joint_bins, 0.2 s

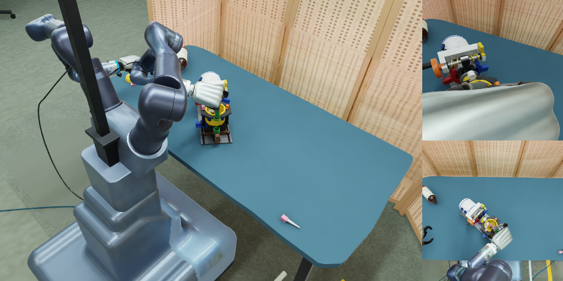R joints 137 -105 13 -73 93 107 15, 374 -42 225, 81 30 -50, 38 -92 8, 14, tips -9 95 113, -27 109 145, -30 77 98, -43 78 81, -58 81 72. L joints -5 -73 -11 -92 85 69 9, 339 374 126, 37 -45 -81, 93 13 35, 56, tips -2 84 128, 14 127 150, 17 78 90, 32 83 76, 51 85 69. Camera -399 -758 994, 52 50 -69, 70 -71 1

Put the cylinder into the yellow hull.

128 127 127 129 128 127 128 0 128 128 128 128 128 128 128 128 128 128 128 128 128 128 128 128 128 128 128 128 128 128 161 128 128 128 128 128 128 128 128 128 128 128 128 128 128 128
